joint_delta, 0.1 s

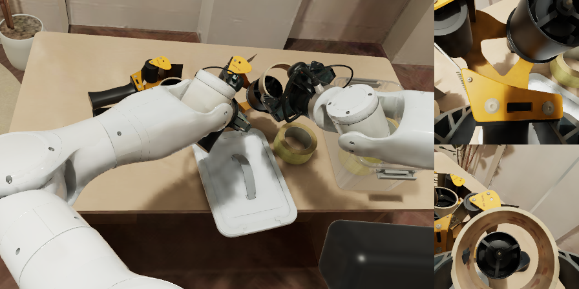R joints 23 -53 -34 -111 99 20 -37, 554 -34 276, 80 28 -54, 55 -71 44, 83. L joints 20 -48 -7 -94 -92 41 27, 557 60 151, 56 -33 -76, -54 -84 -4, 46. Camera -33 203 853, 57 -14 -81, 0 -99 17

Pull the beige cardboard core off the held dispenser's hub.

R513530520484583518456459 L499501498498498501501455
